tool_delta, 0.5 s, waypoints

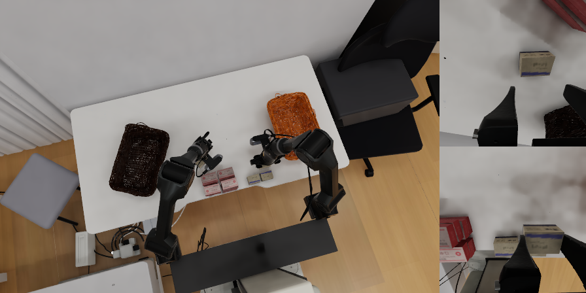R 194 1355 347, -4 100 1, 97 3 26, 51. L -98 1364 381, -15 98 14, -70 -1 -71, 76. Camera 1428, 0 96 29, 100 0 0

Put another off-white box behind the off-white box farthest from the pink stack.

R497501499500500500459 L500500500500500500501
